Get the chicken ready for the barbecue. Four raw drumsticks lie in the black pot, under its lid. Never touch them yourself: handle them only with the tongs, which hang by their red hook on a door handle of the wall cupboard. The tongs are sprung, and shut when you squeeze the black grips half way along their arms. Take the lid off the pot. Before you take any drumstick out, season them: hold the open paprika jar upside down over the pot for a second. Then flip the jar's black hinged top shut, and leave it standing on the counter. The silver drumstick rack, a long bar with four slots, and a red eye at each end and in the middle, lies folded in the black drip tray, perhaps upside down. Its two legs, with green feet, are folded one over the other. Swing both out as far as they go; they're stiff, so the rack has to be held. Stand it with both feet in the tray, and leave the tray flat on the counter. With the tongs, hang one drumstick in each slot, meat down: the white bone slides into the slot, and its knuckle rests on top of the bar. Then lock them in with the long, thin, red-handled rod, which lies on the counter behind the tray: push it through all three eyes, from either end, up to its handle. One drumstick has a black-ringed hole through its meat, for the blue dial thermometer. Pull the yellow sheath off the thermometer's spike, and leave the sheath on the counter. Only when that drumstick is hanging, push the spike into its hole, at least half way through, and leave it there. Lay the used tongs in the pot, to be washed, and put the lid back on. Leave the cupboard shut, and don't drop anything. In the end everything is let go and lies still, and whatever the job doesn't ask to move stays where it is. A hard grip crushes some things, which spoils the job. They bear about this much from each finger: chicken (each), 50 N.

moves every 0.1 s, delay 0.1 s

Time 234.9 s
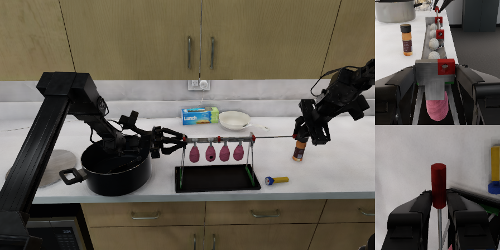C528 R592602421494587549506549413014 L501603418599490505505500400038

R493501500
R492501500
R493501499
R493501499
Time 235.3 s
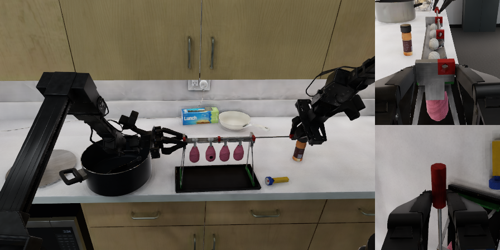C528 R590602421494587549506549413014 L501603418599490505505500400038

R493501499
R493502499
R492502500
R492501499
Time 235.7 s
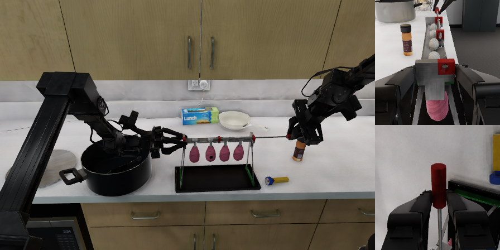C528 R587602420494587549506549413014 L501603418599490505505500400038

R493501499
R493501499
R492502499
R493502499
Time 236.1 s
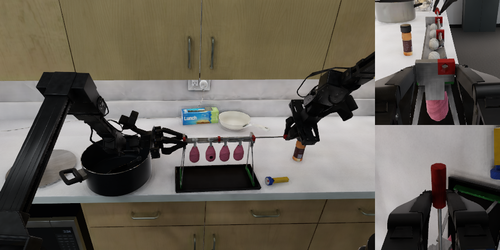C528 R585602420494587549506549413014 L501603418599490505505500400038

R493502499
R493502499
R493502499
R492501500
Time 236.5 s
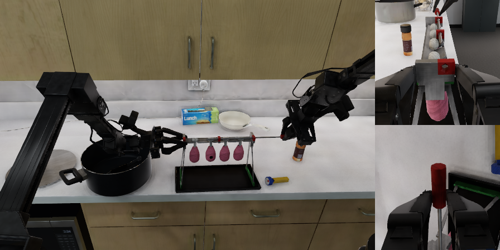C528 R582602420494587549506550413014 L501603418599490505505500400038

R492502500
R493502499
R493501500
R493501500
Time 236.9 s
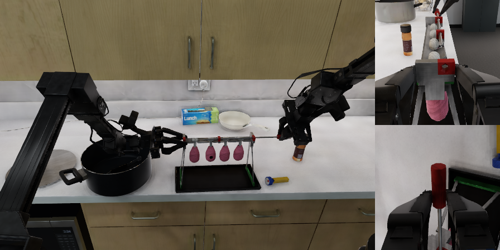C528 R579602420494587549506549413014 L501603418599490505505500400038

R493502499
R493501499
R492501500
R493501500
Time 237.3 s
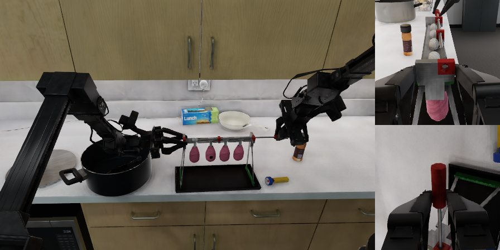C528 R576602420494587549506549413014 L501603418599490505505500400038

R493501500
R493501500
R493501500
R493501500
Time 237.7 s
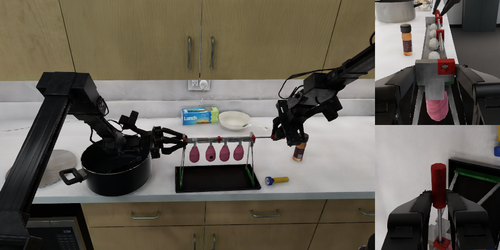C528 R574602420494587549506549413014 L501603418599490505505500400038

R492501500
R493501500
R493502500
R493502500
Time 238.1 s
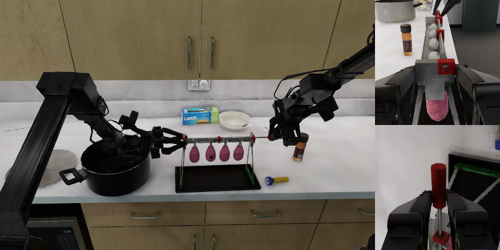C528 R571602420494587549506549413014 L501603418599490505505500400038

R493502500
R492502500
R491502500
R492502500
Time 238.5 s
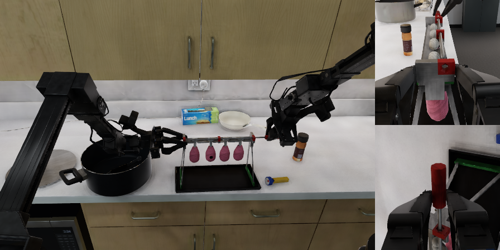C528 R568602419494587549506550413014 L501603418599490505505500400038

R492502500
R491502500
R492502500
R491502500
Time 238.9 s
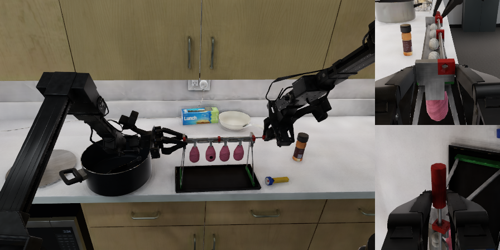C528 R567602419494587549506550413014 L501603418599490505505500400038

R490502501
R490502501
R490503501
R490503501
